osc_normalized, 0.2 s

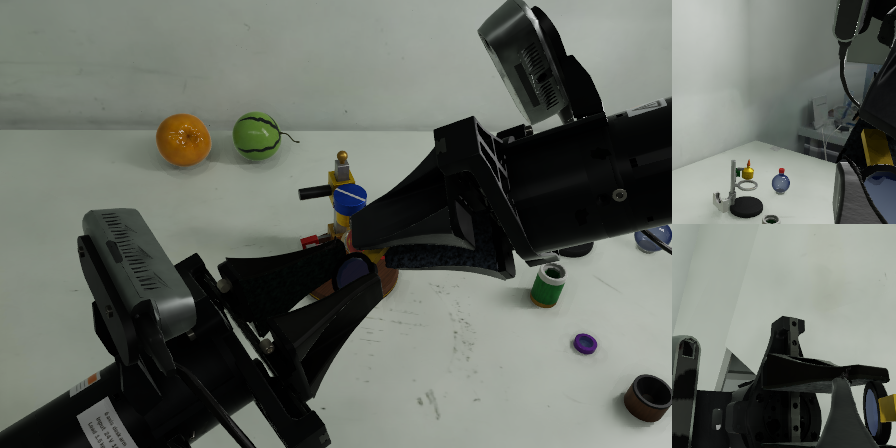R 258 -9 299, 19 84 -52, 32 -55 -77, 33. L 242 18 281, 56 -81 16, -83 -56 6, 29. Camera 18 28 527, 74 -2 -67, -1 -100 1

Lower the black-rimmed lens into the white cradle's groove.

[0.001, 0.002, 0.000, 0.000, 0.000, 0.000, 0.36, 0.000, 0.000, 0.000, 0.000, 0.000, 0.000, 1.00]
